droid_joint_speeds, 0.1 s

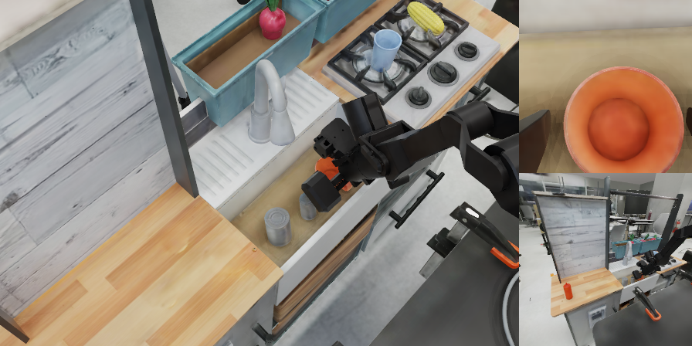R joints -18 164 96 7 -8 -17, 519 -145 64, 51 -2 -86, 1 -100 3, 78. Camera 223 315 966, 37 -34 -86, -68 -73 0

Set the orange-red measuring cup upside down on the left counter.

[0.00, 0.00, 0.00, 0.00, 0.00, 0.00, 0.47]
